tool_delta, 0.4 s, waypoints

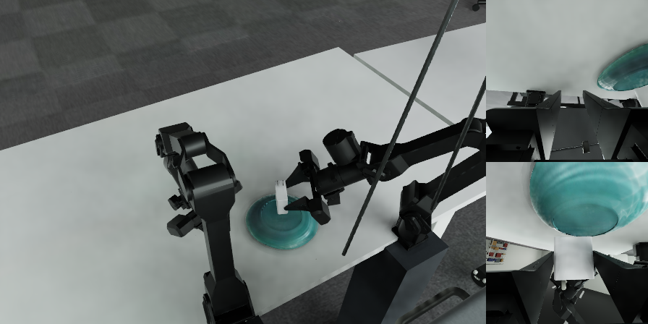R 108 789 692, -84 54 2, 6 12 -99, 54. L -50 796 589, 45 81 -38, 69 -5 72, 34. Camera 871, 0 70 72, 100 0 0

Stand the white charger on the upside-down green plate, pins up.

R511515512494493515488 L500500500500500500501
